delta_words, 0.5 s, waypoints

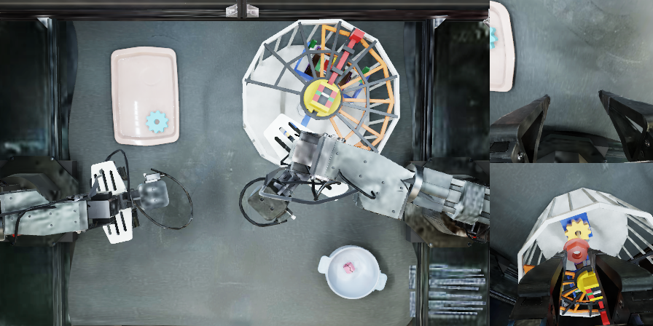R 104 667 0, 0 100 2, -72 -2 69, 23. L -237 803 -91, 10 99 2, 23 0 -97, 60. Camera 897, 1 100 -3, 100 -1 0

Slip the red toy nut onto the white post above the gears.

R right 2 down 11 away 16 tipright 2 close 10 L right 0 tipaway 0 open 1
